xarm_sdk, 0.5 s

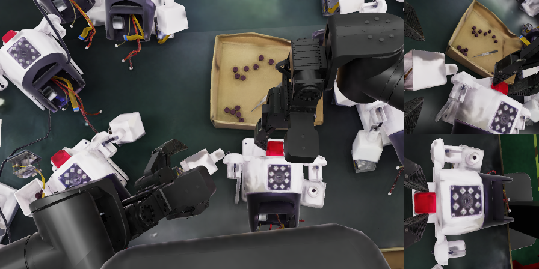R 273 -146 151, -34 5 -94, 12 99 1, 36. L 241 17 158, 39 -45 -80, -89 -39 -21, 83. Camera 159 13 979, 18 -1 -98, -6 -100 0
right.set_servo_cartesian([272.6, -145.8, 150.7, 179.6, -20.0, 173.2])
right.set_gripper_position(319)
left.set_servo_cartesian([240.9, 17.5, 157.7, -165.3, -33.8, -74.5])
left.set_gripper_position(749)

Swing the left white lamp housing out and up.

right.set_servo_cartesian([272.2, -148.9, 149.6, 180.2, -20.0, 173.0])
right.set_gripper_position(203)
left.set_servo_cartesian([238.0, 34.0, 128.3, -168.1, -39.6, -72.6])
left.set_gripper_position(753)
